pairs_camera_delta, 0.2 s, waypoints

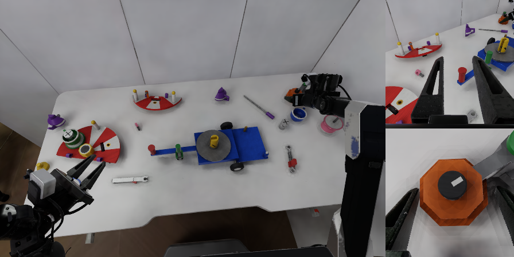R 449 -139 862, -8 -28 96, 99 -13 4, 76. L -242 90 489, 56 -72 42, 83 48 -29, 28. Camera 688, 0 -51 -86

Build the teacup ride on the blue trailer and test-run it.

R: position x=-3 y=+0 z=+0 rotation rx=-0.2 ry=-0.3 rz=-0.5 grip=+1 | L: position x=+0 y=+0 z=+0 rotation rx=+0.1 ry=+0.0 rz=+0.1 grip=-1
